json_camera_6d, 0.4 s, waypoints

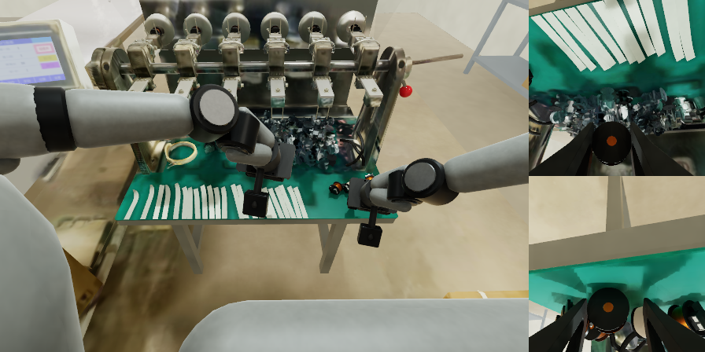R 248 63 653, 12 24 96, -97 -15 16, 43. L 14 -12 567, 13 25 96, -97 -16 17, 29. Base. Camera 534, -1 -70 -71
{"right": {"position": [0.248, 0.063, 0.653], "rotation": [-0.187, 0.958, -0.219, -0.975, -0.154, 0.162], "gripper": 0.043}, "left": {"position": [0.014, -0.012, 0.567], "rotation": [-0.195, 0.956, -0.220, -0.972, -0.158, 0.175], "gripper": 0.029}, "base": [0.000, 0.000, 0.000]}

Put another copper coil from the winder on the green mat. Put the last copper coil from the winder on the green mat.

{"right": {"position": [0.247, 0.047, 0.630], "rotation": [-0.182, 0.958, -0.222, -0.976, -0.149, 0.156], "gripper": 0.044}, "left": {"position": [0.045, -0.008, 0.572], "rotation": [-0.192, 0.958, -0.213, -0.974, -0.159, 0.164], "gripper": 0.000}, "base": [0.000, 0.000, 0.000]}
